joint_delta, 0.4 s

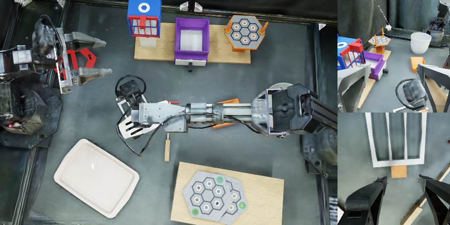R joints 2 48 -37 -9 74 61, 1 97 23, 15 7 -99, 55 -83 3, 46. L joints 19 -59 65 6 5 -7, 95 201 268, 32 -92 -22, -94 -33 2, 65. Camera -225 24 916, 29 2 -96, 10 -99 1

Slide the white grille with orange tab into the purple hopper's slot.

R523463545445458536501 L566523472519528486500
